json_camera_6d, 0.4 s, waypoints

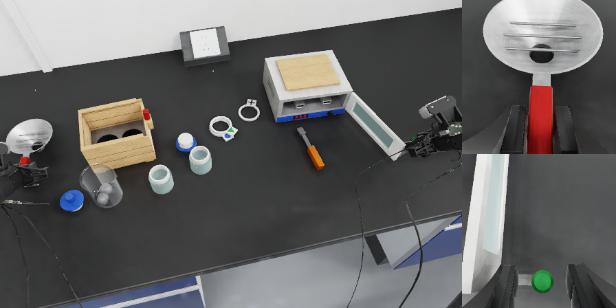R 451 -32 873, -29 5 95, 86 -41 29, 33. L -502 34 865, -12 -28 95, 99 -13 9, 16. Camera 778, 0 -57 -82
{"right": {"position": [0.451, -0.032, 0.873], "rotation": [-0.408, -0.910, -0.079, 0.865, -0.412, 0.286], "gripper": 0.033}, "left": {"position": [-0.502, 0.034, 0.865], "rotation": [-0.098, -0.950, -0.297, 0.988, -0.129, 0.086], "gripper": 0.016}}

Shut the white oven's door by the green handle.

{"right": {"position": [0.450, -0.032, 0.874], "rotation": [-0.414, -0.907, -0.080, 0.863, -0.419, 0.282], "gripper": 0.031}, "left": {"position": [-0.502, 0.034, 0.865], "rotation": [-0.098, -0.950, -0.296, 0.988, -0.129, 0.086], "gripper": 0.000}}
